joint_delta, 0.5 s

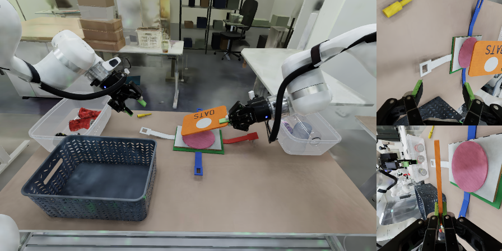R joints 21 0 -12 -137 80 118 -39, 479 -135 139, 7 90 -43, -4 -43 -90, 7. L joints 19 8 -27 -117 -43 120 23, 558 201 130, -5 -67 -74, -5 -74 67, 70. Camera -82 23 555, 79 -4 -61, -1 -100 5

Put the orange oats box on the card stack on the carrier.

R504524505504524502476493 L500501500501501500500499
